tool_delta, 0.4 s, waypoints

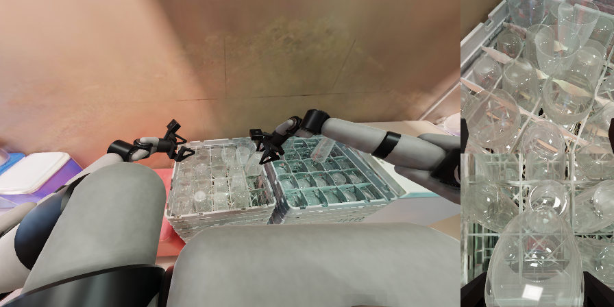R 123 444 414, -49 87 -7, -12 1 99, 58. L -189 443 477, 71 52 48, 57 -2 -82, 89. Base. Camera 1410, 0 71 70, 100 0 0

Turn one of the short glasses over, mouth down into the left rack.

R479510523499475499459 L499499500500500500501 B500500500
